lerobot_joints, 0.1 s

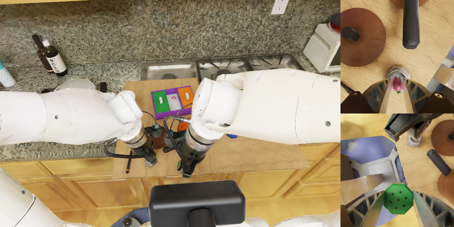R joints 81 -71 -53 -127 122 39 29, 264 -12 151, 7 23 -97, 96 -27 0, 43. L joints -64 -65 67 -123 -120 36 -12, 349 106 60, 12 -17 -98, -84 -55 -1, 13. Camera -21 27 722, 65 -1 -76, -4 -100 -3
{"right_j1.pos": 81.2, "right_j2.pos": -71.0, "right_j3.pos": -53.0, "right_j4.pos": -126.6, "right_j5.pos": 122.0, "right_j6.pos": 38.7, "right_j7.pos": 28.8, "right_grip.pos": 50, "left_j1.pos": -64.2, "left_j2.pos": -64.9, "left_j3.pos": 66.8, "left_j4.pos": -122.6, "left_j5.pos": -119.6, "left_j6.pos": 36.0, "left_j7.pos": -12.5, "left_grip.pos": 15}

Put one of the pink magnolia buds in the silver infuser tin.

{"right_j1.pos": 82.5, "right_j2.pos": -72.0, "right_j3.pos": -54.1, "right_j4.pos": -126.9, "right_j5.pos": 122.1, "right_j6.pos": 37.7, "right_j7.pos": 29.8, "right_grip.pos": 0, "left_j1.pos": -63.1, "left_j2.pos": -65.1, "left_j3.pos": 66.7, "left_j4.pos": -122.7, "left_j5.pos": -119.7, "left_j6.pos": 35.2, "left_j7.pos": -11.7, "left_grip.pos": 13}
